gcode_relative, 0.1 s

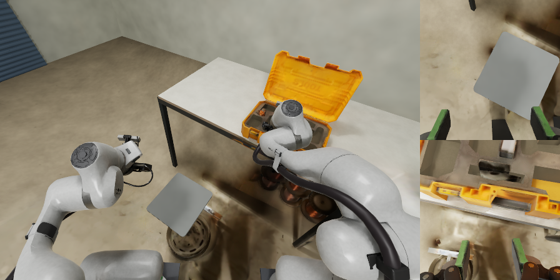R 616 -270 1249, 51 -14 -85, -30 -95 -2, 52. L 351 358 1254, 47 -1 -88, -1 -100 1, 91. Camera -82 38 1938, 67 2 -74, 5 -100 2

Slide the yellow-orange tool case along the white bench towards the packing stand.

T1 G91 G1 X6.8 Y4.2 Z-1.1 A0.0 B0.0 C-0.3 S52.5
